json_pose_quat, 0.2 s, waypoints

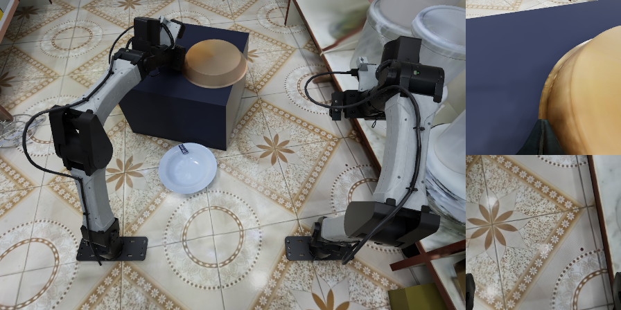R 277 -356 309, 50 0 -87, 1 -100 0, 98. L 563 117 269, 78 -38 -49, -44 -90 -1, 0. Camera -179 -40 829, 53 -1 -85, -1 -100 1
{"right": {"position": [0.277, -0.356, 0.309], "rotation": [0.001, -0.966, -0.004, -0.257], "gripper": 0.098}, "left": {"position": [0.563, 0.117, 0.269], "rotation": [0.113, 0.839, -0.198, 0.494], "gripper": 0.000}}

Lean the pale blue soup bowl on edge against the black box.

{"left": {"position": [0.562, 0.110, 0.267], "rotation": [0.117, 0.839, -0.200, 0.493]}}
